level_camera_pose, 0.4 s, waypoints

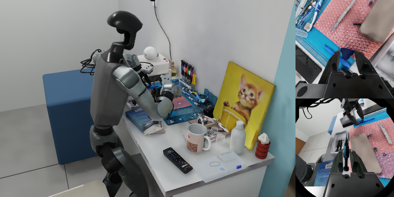R 34 652 1210, -55 45 70, 83 40 40, 14. L 3 699 1409, 50 84 -19, -52 12 -85, 36. Camera 739, 0 49 87, 100 0 0
R509663553445545570583540540014 L501675602550584481448512415036

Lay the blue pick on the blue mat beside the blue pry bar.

R497669563448560561585532542000 L512674615551585491469508405025
